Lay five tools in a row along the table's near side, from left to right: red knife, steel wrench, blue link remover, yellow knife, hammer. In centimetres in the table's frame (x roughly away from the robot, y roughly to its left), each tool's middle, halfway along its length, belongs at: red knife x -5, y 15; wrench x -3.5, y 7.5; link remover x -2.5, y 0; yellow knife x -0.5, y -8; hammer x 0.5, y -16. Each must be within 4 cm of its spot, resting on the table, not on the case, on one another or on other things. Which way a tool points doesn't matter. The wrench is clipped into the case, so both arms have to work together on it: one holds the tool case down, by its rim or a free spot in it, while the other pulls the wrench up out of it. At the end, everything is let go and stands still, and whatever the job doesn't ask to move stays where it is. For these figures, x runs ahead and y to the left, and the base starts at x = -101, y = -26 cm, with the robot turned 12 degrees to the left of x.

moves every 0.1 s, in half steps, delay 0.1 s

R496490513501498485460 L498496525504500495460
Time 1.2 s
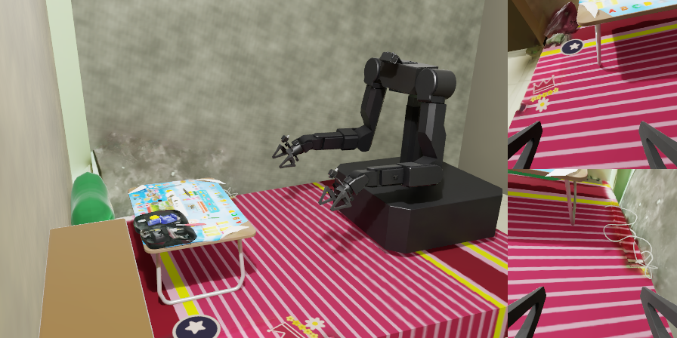C520 R526693795417553484470482594100e635670836 L568692661422552464469517593099e681670693

R495482528501496471460 L501498553508500488460
R477454543501496473460 L492484586513500487460
R467438548499496477463 L486478611516500484474
R473446544500496475479 L485474626518500483490
R480458540501496471494 L481466631520500484500
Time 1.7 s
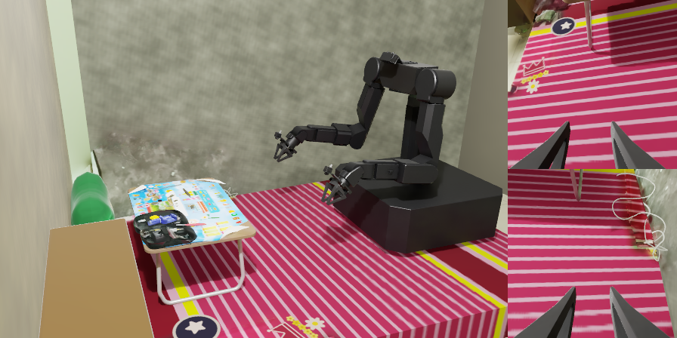C520 R526690801437575480462493592031e628666841 L569693675434567468468513594040e677671701

R478462539501496471500 L475458629520500484500
R478466541501496471500 L474458628520500484500e442498548
R483482530501498484500 L478464615517500487500e447494533
R488494517 L483468600511504487500
R501506504 L487476582510502489500
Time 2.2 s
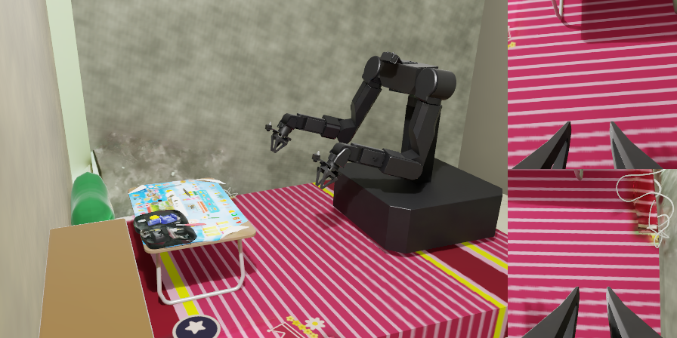C520 R522683808454586478458501591028e616661845 L567687703449583478466504594039e666672713

R501504503 L484478573511502493500
R502504501e497492514 L490486541506502496500e477494499
Re497494514 L494494517e489496484
R503502505
R501502504
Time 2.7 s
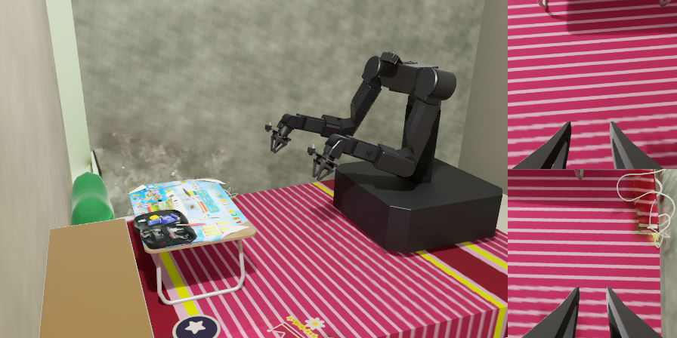C520 R522683808455586478458501591028e616660846 L565683714452586483467500594039e661671717

hold
B505500501
B510501502
B515501502
B518501502
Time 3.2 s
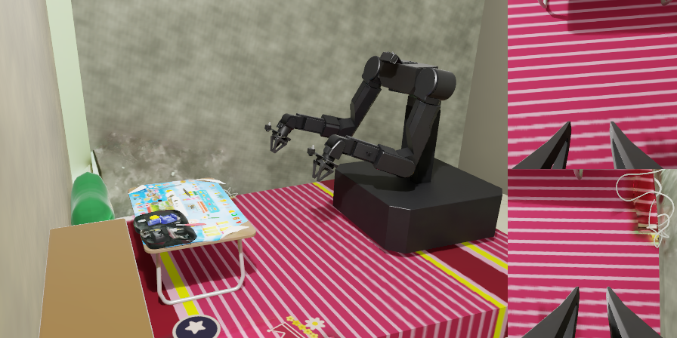C520 R521683808455586478458501591028e615660846 L564684713453586483467500594039e660671716

B520502502
B520502502
B520502502
B520502502
B520502502
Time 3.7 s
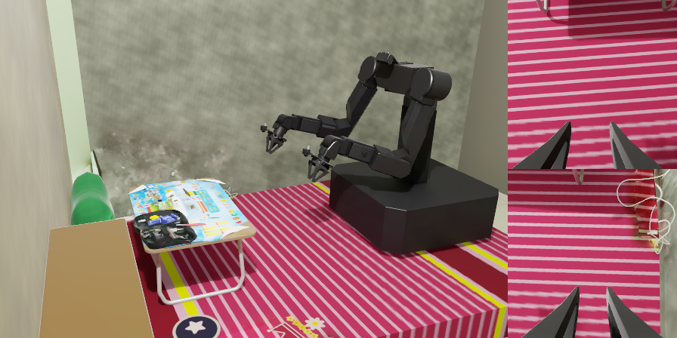C520 R516683805455586478457501590028e609660844 L559684711452586483467500594039e655671714

B520502502
B520503502
B520503503
B520503503
B521502502
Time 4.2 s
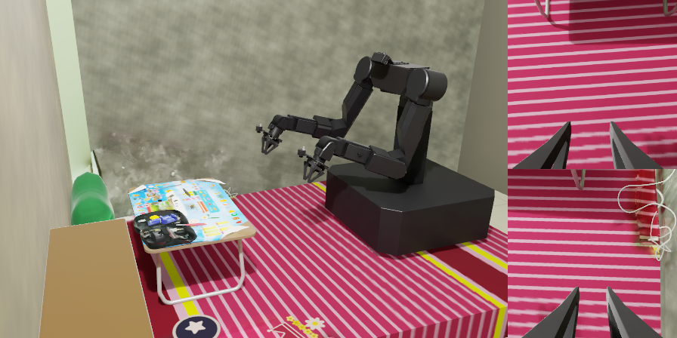C520 R510683802455586478457501590028e603660841 L554684707453586483466500594039e649671711

B521502502
B521502502
B520502502
B520502502
B520502503
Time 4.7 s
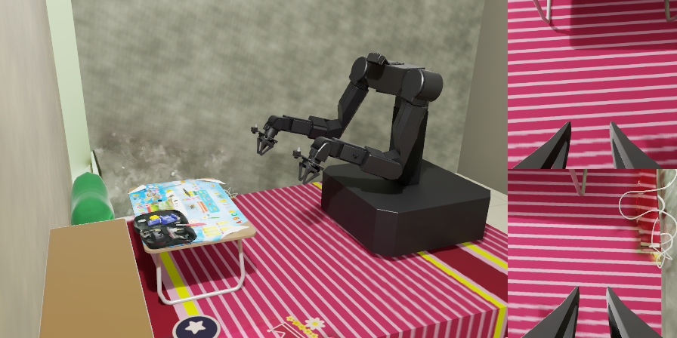C520 R504683798455586477456501590028e597660838 L548684704453586483466500594039e644671709

B520502503
B520502502
B520502502
B520503502
B520503502
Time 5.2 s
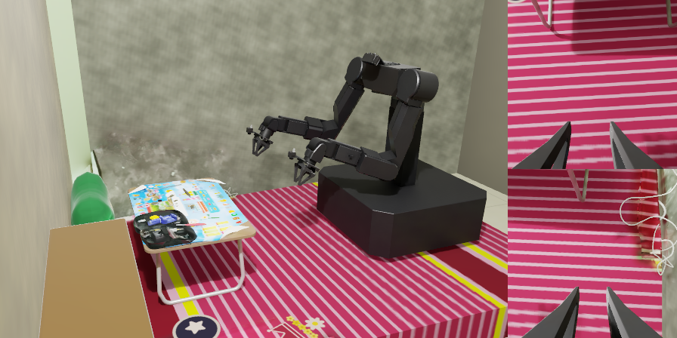C520 R499683795455586477456501590028e591660836 L543684701453586482465500594039e639671706

B520503502
B520502503
B520502503
B520502502
B520502502
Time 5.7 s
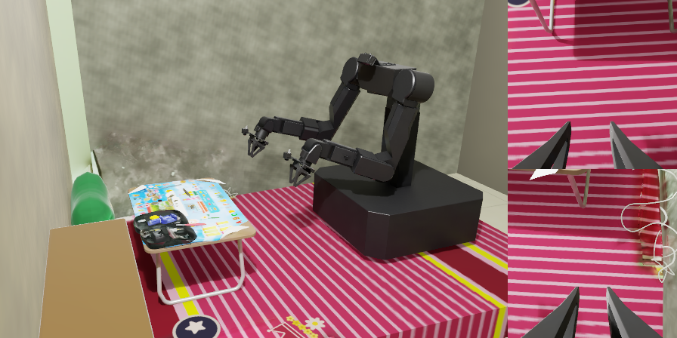C520 R493683791455586477455501589028e586660833 L538684698453586482465500594039e634671703

B521502502
B521502502
B521502503
B520502502
B520502502
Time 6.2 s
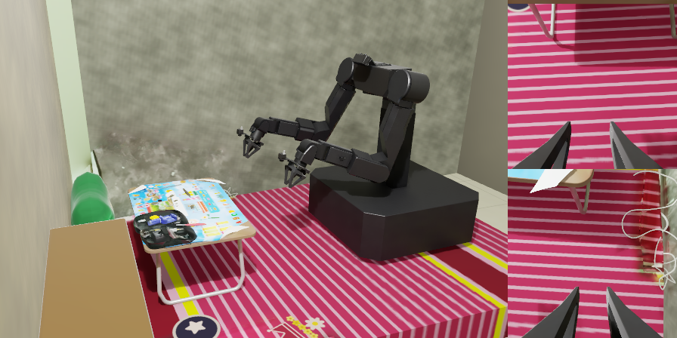C520 R487683788455586477455501589028e580660830 L533684695453586482464500593039e628671701

B520502503
B520503502
B520503502
B520503502
B520502502
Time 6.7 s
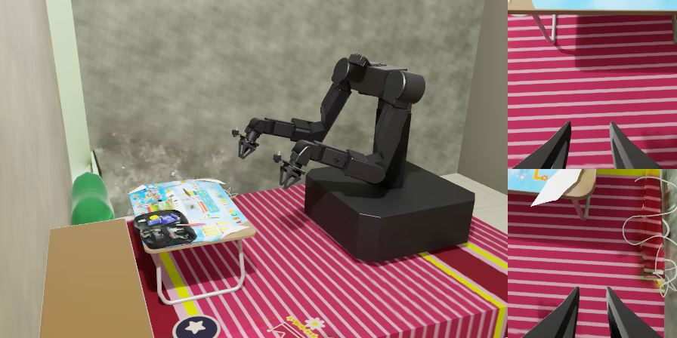C520 R482683784456586476454501589028e574660827 L528684691453586482464500593039e623671698

B520502503
B520502503
B520502502
B520502502
B520502502
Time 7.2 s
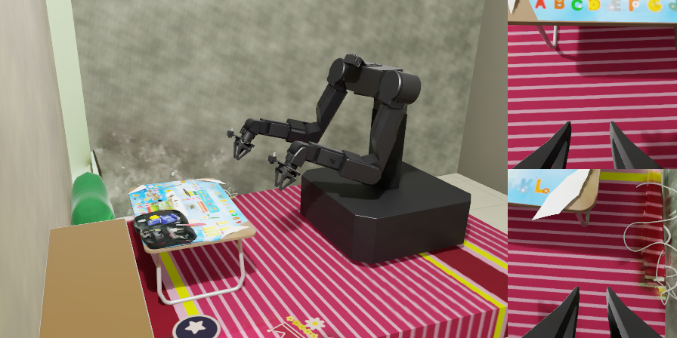C520 R476683781456586476454501589028e568660823 L522684688453586481463500593039e618671695

B520502502
B521502502
B521502502
B521502503
B520502503
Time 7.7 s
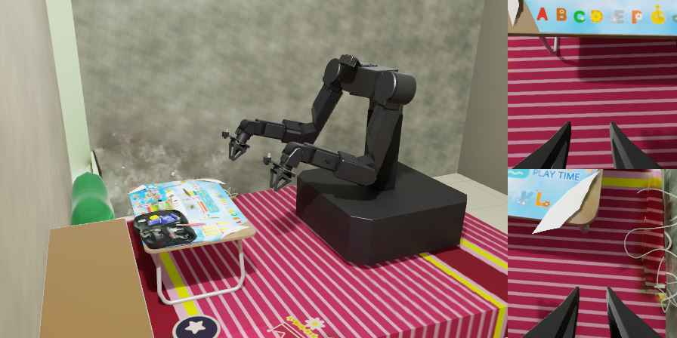C520 R470683777456586476453501588028e562660820 L517684685453586481463500593039e613671692

B520503503
B520503502
B520503502
B520502502
B520502502
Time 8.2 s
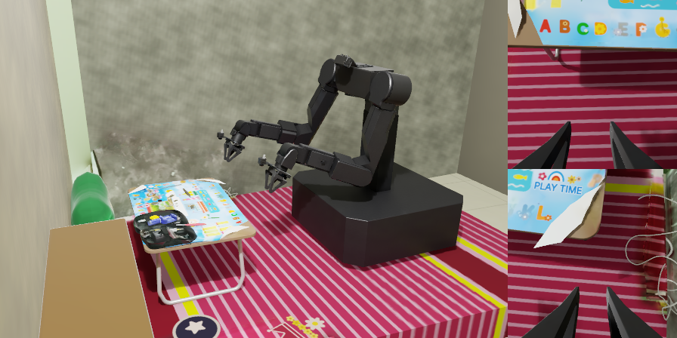C520 R465683773456586476453501588028e556660817 L512684681453586481462500593039e608671689

B520502502
B520502502
B520502502
B520502503
B521502502
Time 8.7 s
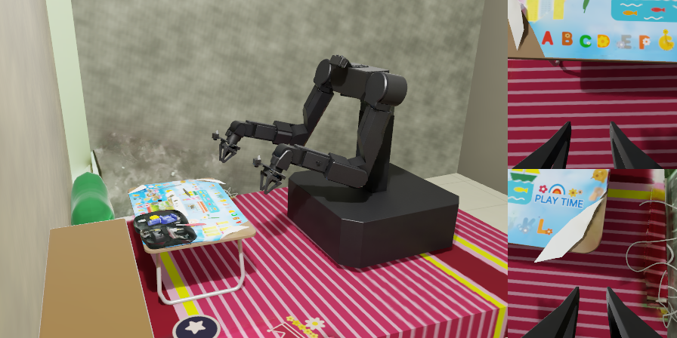C520 R459683770456586475452501588028e550660814 L507684678453586481462500592039e603671687

B521502502
B521502502
B520502502
B520502502
B520503503
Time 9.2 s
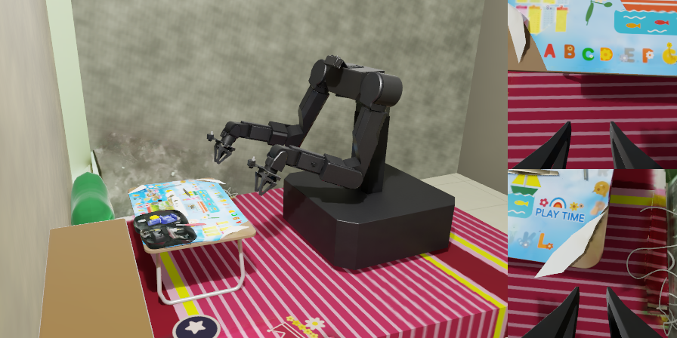C520 R453683766456586475452501588028e544660811 L502684675454586480461500592039e597671684

B520503503
B520503502
B520502502
B520502502
B520502502
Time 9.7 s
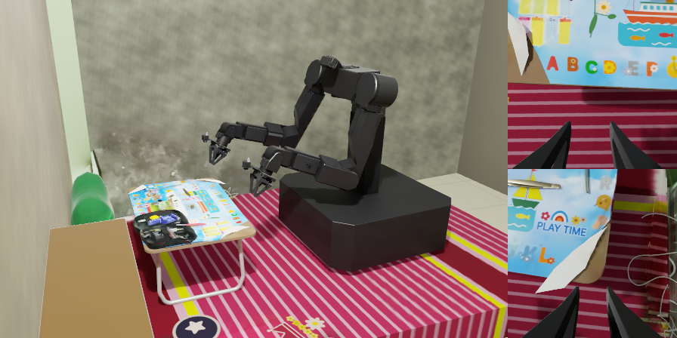C520 R448683763456586475451501587028e539660808 L497684671454586480461500592039e592671681

B520502502
B520502503
B521502503
B521502502
B521502502
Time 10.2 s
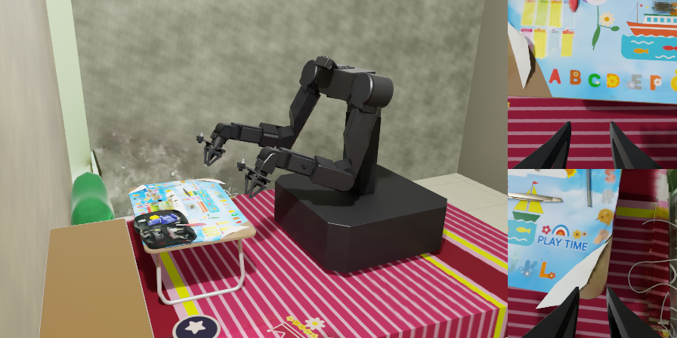C520 R442683759456586475451501587028e533660805 L492684668454586480460500592039e587671678

B520502502
B520502502
B520502502
B520502502
B520503503
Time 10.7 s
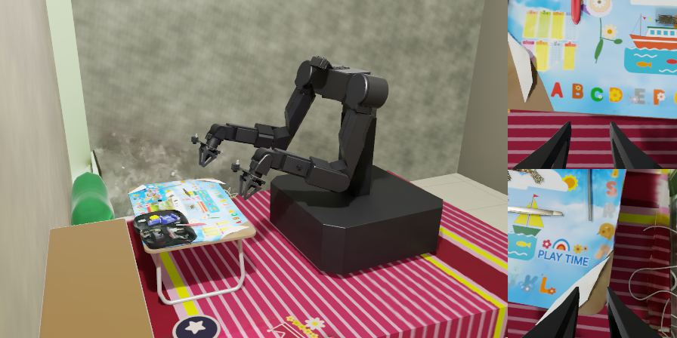C520 R437683755457586474450501587028e527660801 L487684664454586480460500592039e582671675

B520503503
B520503502
B520502502
B520502502
B520502502
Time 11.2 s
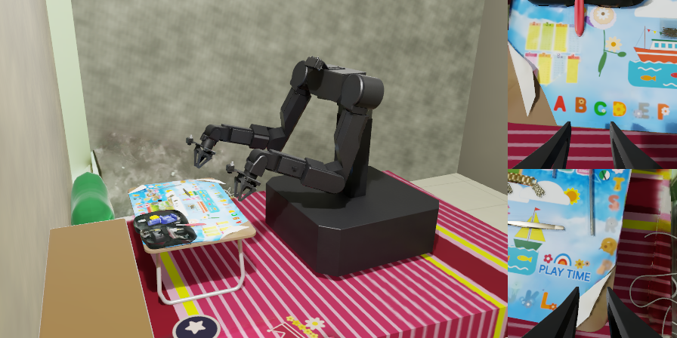C520 R431683751457586474450501587028e521660798 L482684661454586479459500591039e577671672

B521502502
B521502502
B521502503
B520502503
B520502502
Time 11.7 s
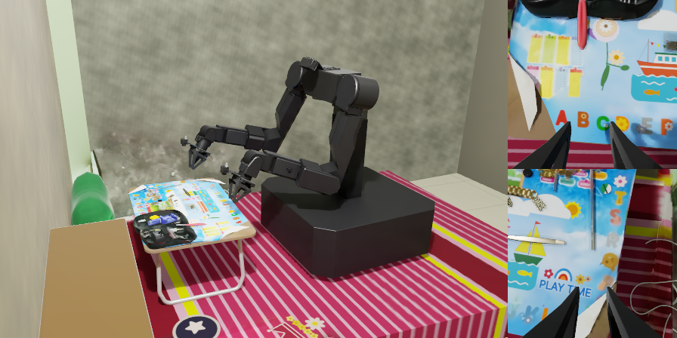C520 R426683747457586474449501586028e516660795 L477684657454586479459500591039e572671669

B520502502
B520502502
B520502502
B520502503
B520502503
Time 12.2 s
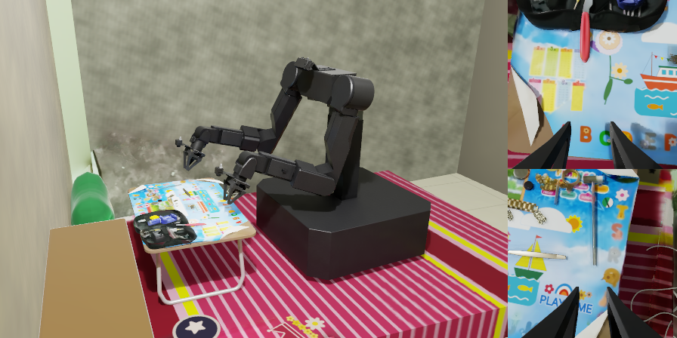C520 R420683744457586474449501586028e510660791 L472684654454586479458500591039e567671666

B520502502
B520503502
B521503502
B521503502
B521502502
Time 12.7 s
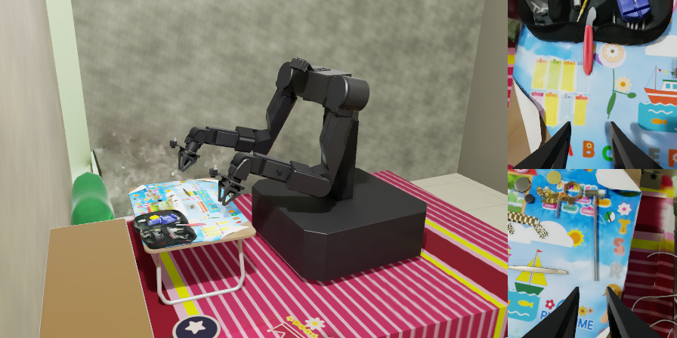C520 R415683740457586473449501586028e504660788 L467684650454586479458500591039e562671663

B520502503
B520502502
B520502502
B520502502
B520502502
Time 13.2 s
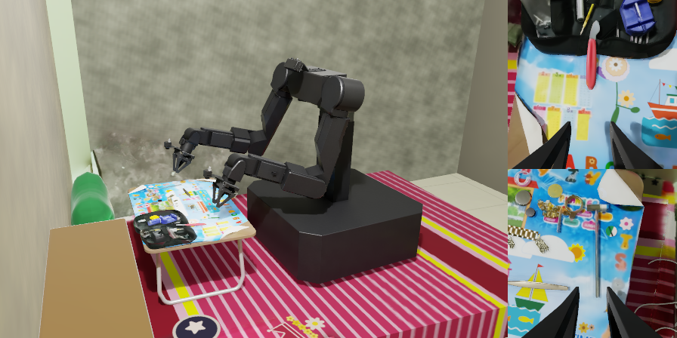C520 R410683736457586473448501585028e499660784 L462684646454586478457500590039e557671660

B520502503
B520502503
B520502502
B521502502
B521502502
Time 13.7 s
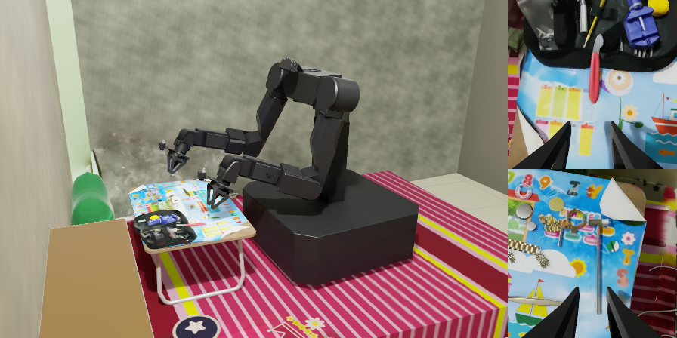C520 R404683732457586473448501585028e493660781 L457684643455586478457500590039e552671656

B521502502
B520502502
B520502503
B515502502
B510502501
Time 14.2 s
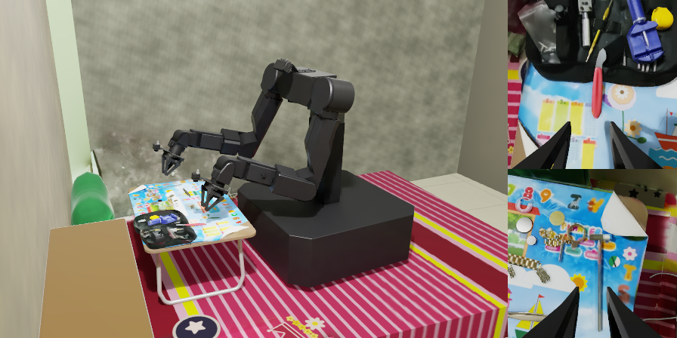C520 R399683728458586473447501585028e487660778 L452684639455586478456500590039e547671653

B506501501
hold
hold
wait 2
R495508502 L495508502
R490518502 L488516503500502500500
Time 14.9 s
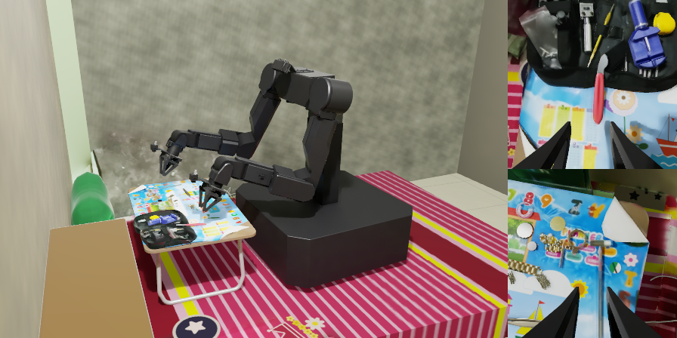C520 R397683727457586473447501585028e486660776 L451684638455586478456500590039e545671652

R486532507 L485532504501504498500e495496473
R482540505503502499500 L480538506501506498500e493494463
R483544507 L484538492494506499500
R488540503 L489538490
R490530502 L496534500501502498500
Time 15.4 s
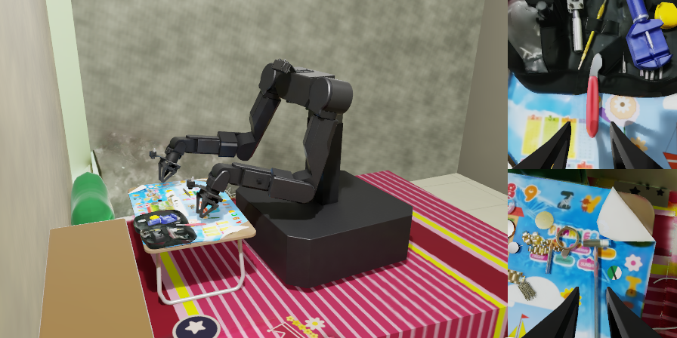C520 R395693728457586473448501585028e485660776 L447691639453586479459500591039e545670648

R492524498 L500532500e500496471
R493518497 L501526498e500496467
R494516495 L500520487495502497500
R495512496 L493510492
R495506496 L493504497
